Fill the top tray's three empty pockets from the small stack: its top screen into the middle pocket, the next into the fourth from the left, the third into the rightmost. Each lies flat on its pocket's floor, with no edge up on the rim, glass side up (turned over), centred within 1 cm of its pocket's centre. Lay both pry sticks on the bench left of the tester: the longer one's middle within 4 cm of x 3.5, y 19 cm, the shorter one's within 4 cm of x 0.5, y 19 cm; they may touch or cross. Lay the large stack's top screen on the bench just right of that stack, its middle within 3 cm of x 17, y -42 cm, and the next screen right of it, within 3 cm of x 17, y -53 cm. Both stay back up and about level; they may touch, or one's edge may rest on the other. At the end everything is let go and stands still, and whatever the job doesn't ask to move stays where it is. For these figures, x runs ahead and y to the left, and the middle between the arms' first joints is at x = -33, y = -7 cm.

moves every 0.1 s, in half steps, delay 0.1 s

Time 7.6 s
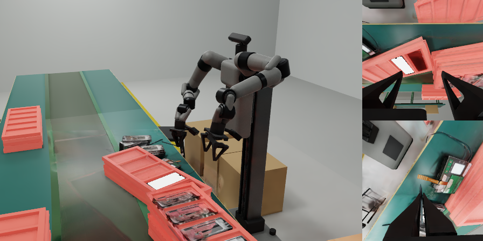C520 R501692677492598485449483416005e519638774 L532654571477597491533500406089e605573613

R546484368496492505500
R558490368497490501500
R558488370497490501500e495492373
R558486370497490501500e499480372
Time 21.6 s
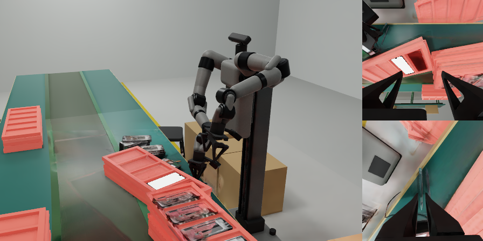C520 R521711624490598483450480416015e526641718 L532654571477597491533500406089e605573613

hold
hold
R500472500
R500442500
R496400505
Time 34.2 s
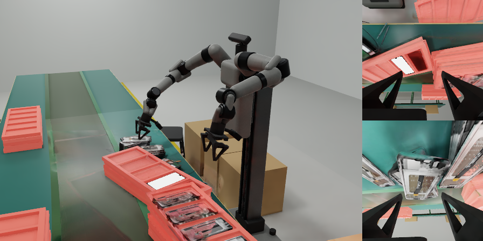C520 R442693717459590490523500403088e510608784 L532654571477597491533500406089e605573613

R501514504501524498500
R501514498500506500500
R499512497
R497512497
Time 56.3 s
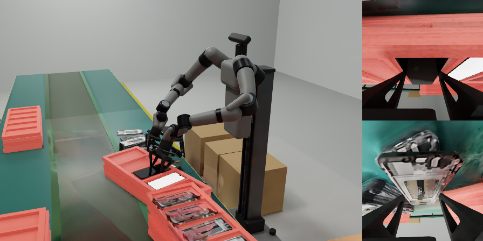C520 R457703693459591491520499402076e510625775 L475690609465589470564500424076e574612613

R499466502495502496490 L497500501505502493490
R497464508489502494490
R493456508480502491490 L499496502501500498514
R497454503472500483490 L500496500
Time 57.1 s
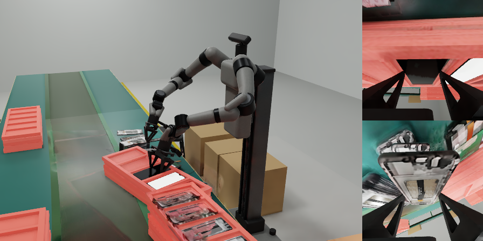C520 R457687691474589463516466407076e511618784 L475690610468591473564500423078e572611613

R507464492468500482490 L501486498
R508468490469500480490 L502482501
R507470486469500480490 L503472499
R506472483468502482490 L503468497
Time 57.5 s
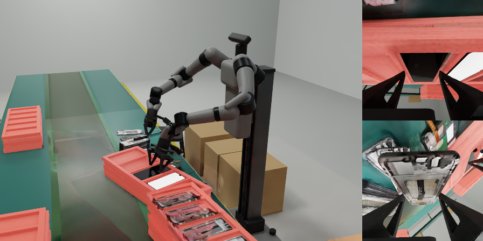C520 R458679688485580443511444418076e512618786 L474687611468591474564500423078e572609613

R509474476468500482490 L503456497
R511476474469500480490 L504448495
R508474471467502480490 L507450498511498506512
R514468460464500481490 L511458500524498511512
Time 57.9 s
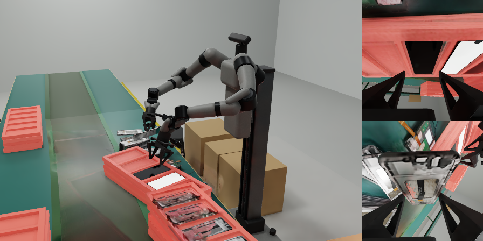C520 R459675685492570429503429430076e513620786 L474679611467591475564502423080e574605612

R514470460466500481490 L517460512542498519508
R511470464466500481490 L519452524554496526500
R511468464464500481490e505540481 L518464545559496525500
R511468464464500481490e506540477 L516480557557496525500
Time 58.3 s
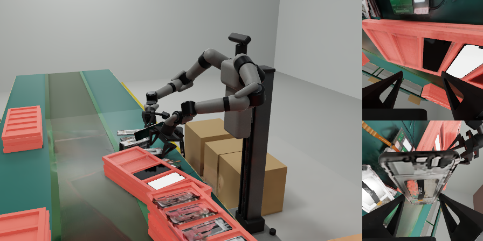C520 R461669678499552415493415448076e513625783 L476668616453588504562536430089e582600609

R514472462464498481490 L512490572559496525500
R513472464466498481490 L510490578561496526500
R508466465464500481490 L509490576561494526500
R511462464464500481490 L508492573559494525500
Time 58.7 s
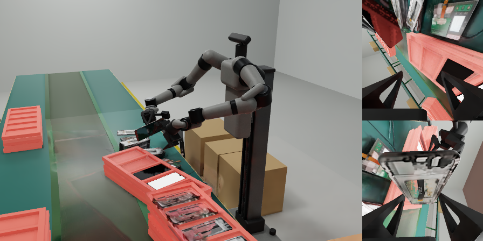C520 R463664671505531405482407469076e514632778 L477663632437568538552573456089e588602608

R508474471474500484490 L506490577559496525500
R507480481481500489490 L506490579561496526500
R501484492489500496490 L503490580561494526500
R499490497494500498490 L501490585563496527500
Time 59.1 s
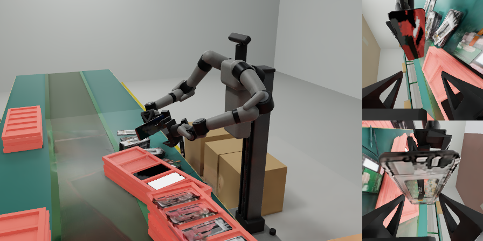C520 R464660666507515401473405484076e514636774 L477659648425529559535594497089e590611609

R498492499 L492496576539498516500
R498494499 L484502567516500504500
R500492500 L482496544
R500492500 L486500533
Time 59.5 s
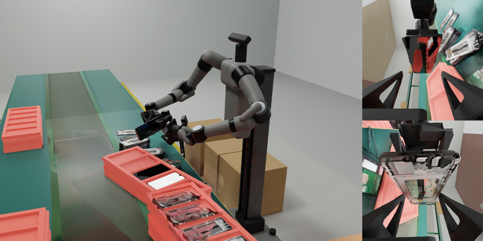C520 R464660666507515401473405484076e514636774 L474657660422512562527595515089e588621612

R500494500 L496506518e504524508
L501508509e507520505
L503508503
L503508503
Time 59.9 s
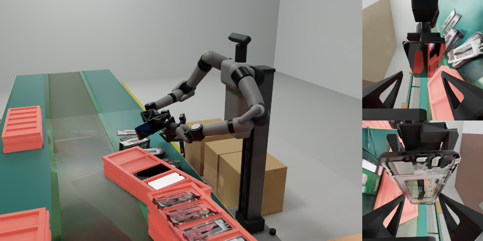C520 R464660666507514401473405485076e514636774 L473656663423512562527595515089e588623613

L503508503
L503508503
L503506503
L501504503
hold
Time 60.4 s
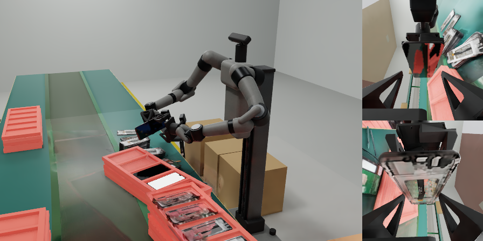C520 R464660666507514401473405485076e514636774 L474657663423513562527595515089e588624613

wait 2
L496502511
L493500521
L492498529
L492498527
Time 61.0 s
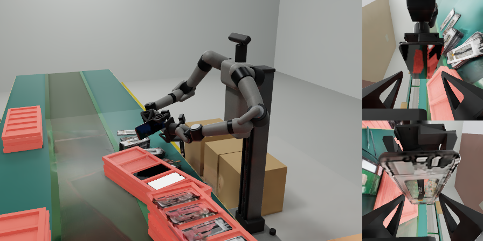C520 R464660666507514401473405485076e514636774 L472657665422513561528595515089e587626614

L491498524e498524510
L490498522e498526510
L493496512
L496496501
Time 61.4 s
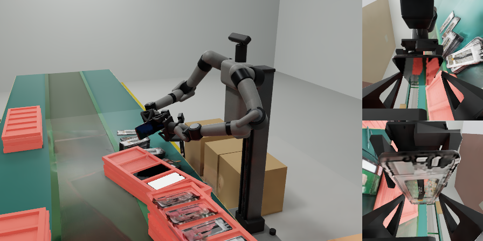C520 R464660666507514401473405485076e514636774 L471658670423514562529595515089e587629615

L498496495499500502471
L497496497499500502471
L500498500499500502483
L500498500499500502485
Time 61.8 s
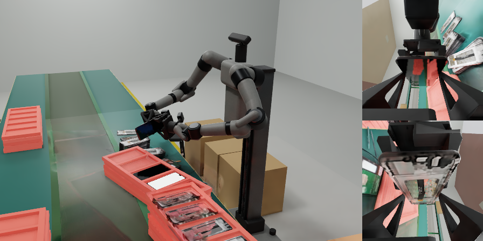C520 R464660666507514401472405485076e514636774 L471657670423513562528595515076e586629615

L500500500500500500485
L502500501500500500485
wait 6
R500500500500500500514
R498500499500500500514
R498500499500500500512
L496496499
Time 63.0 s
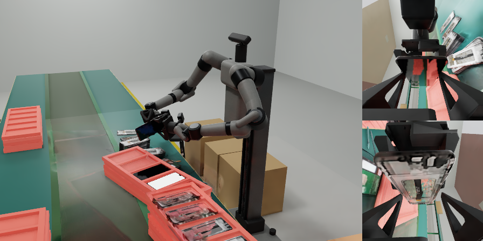C520 R464659666507514401473405485087e514636774 L471658670423513562528595515076e587629615

L496496499
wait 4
R491506520504500501500 L507500479498500499490
R481508540506500502500 L516500461
R479526546531502515500 L504504446470500489490
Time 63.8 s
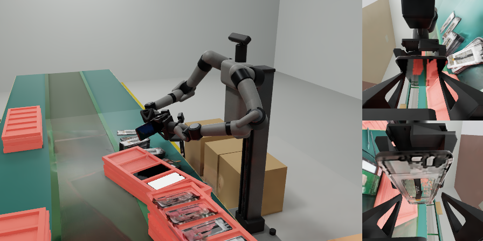C520 R464659667508513401473405485088e514635774 L472658669423513562529595515076e587628615

R480542544556504529500 L489510443445500480490
R488548538568502535500 L480506444434500476490
R490548539569500533500 L480502450436502477490
R489552543569500533500 L482510451437502475490
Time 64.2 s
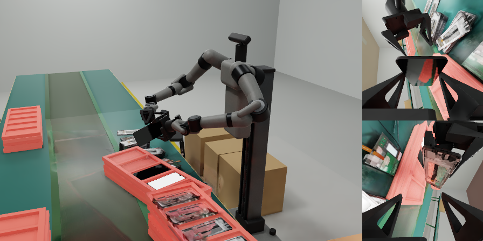C520 R461668675500552415491415448088e513626781 L469661656428550549544587476076e585616611

R484550543568502535500 L481512446437500475490
R488546540566502535500 L477508445438500478490
R488544540566502535500 L476506449438502478490
R485542541564502534500e493492489 L476506449437502475490
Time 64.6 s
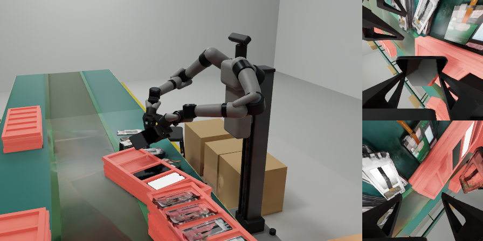C520 R459678683482583448508448415088e511620782 L466664643440578518558558442076e579609611

R486540540564502534500e491502478 L476506453439502476490
R491544531565502532500 L477506458439502476490
R498540518563500531500 L480512461439502476490
R492548510535500521500 L477522470454504481490
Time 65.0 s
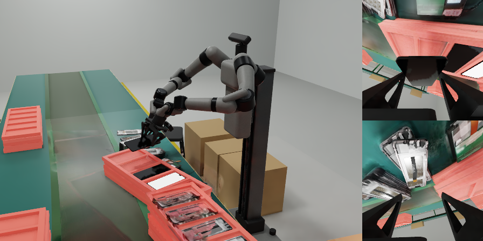C520 R456688691461592490514495401088e509620778 L462667632456587480565515426076e569608614

R492564510510502508500 L477534477469504487490
R498560510 L485552484484502492490
R505552510 L489562496
R502524501 L492552504
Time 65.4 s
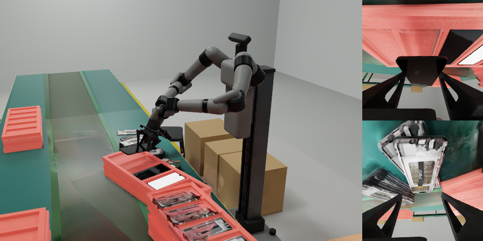C520 R455698692458591495513501401088e509624774 L458674628460586467565501424076e562610618

R501508496 L498542506
L499520508
L498506506
L499502504
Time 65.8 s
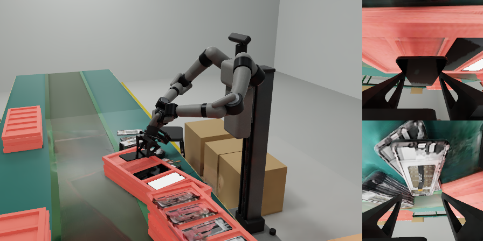C520 R455698692458591495513500401088e509625774 L458679628461586468565501424076e561613619

L499504504
L499504504
L499502504
L501502503
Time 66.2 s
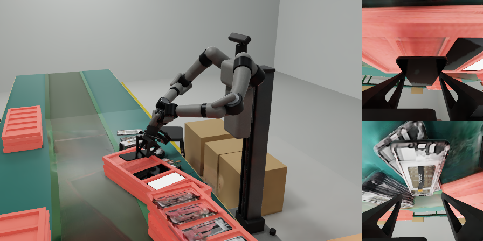C520 R455699692458591495513500401088e510625774 L457679628461586468565501424076e560613620

hold
hold
R501516503 L503516503
R502530501498502499500 L504530508498502499490
R504532501 L504536508
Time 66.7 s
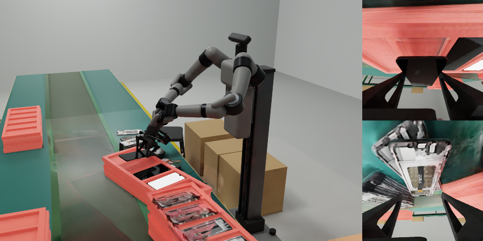C520 R455701692457590494512500401088e510626773 L458682629460586468563500423076e560614620

R505522498 L501530504
R499512496 L498512499
R499512497
R501510498 L496498499
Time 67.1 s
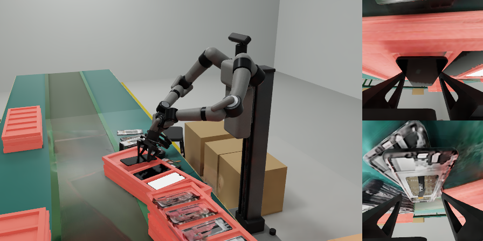C520 R455704692458591494512499401088e510627773 L458686629461586468563499422076e560616621

R501504498 L496498499
hold
hold
hold
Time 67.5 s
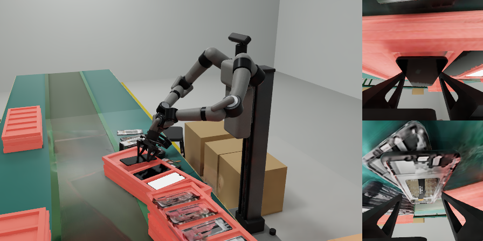C520 R455705692458591494512499401088e511628772 L458686630461586468563500423076e560616621

hold
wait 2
R500500500500500500471 L499508496
R500500500500500500471 L501518492500496500490
R500500500500500500483 L504520495503496499490
